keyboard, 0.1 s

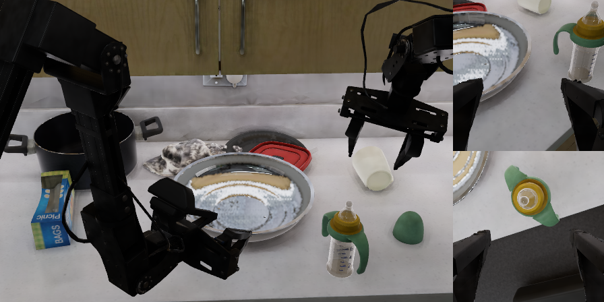R 238 403 694, -5 94 34, 94 16 -29, 65. L 4 499 635, 61 21 77, 78 4 -63, 65. Camera 670, 0 49 87, 100 0 0

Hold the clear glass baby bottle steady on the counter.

R> a2 f8 w4 k3 e1 L> d11 f11 w2 e2
